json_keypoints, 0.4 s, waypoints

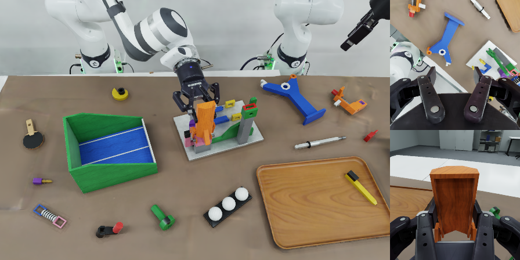R 504 11 216, 93 28 -22, 29 -96 2, 50. L 333 421 341, -12 -28 -95, 80 -59 7, 64. Camera 1030 -45 896, -58 3 -82, 2 100 2
{"right": {"points": [392.1, -22.0, 242.9, 494.1, 44.9, 215.4, 514.4, -22.4, 216.6]}, "left": {"points": [347.1, 453.7, 455.2, 366.8, 395.6, 343.8, 299.2, 445.6, 337.6]}}

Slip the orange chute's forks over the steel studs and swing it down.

{"right": {"points": [389.2, -16.1, 228.8, 495.3, 33.0, 197.8, 504.3, 4.5, 197.8]}, "left": {"points": [347.0, 453.7, 455.2, 366.9, 395.5, 343.8, 299.0, 445.8, 337.6]}}
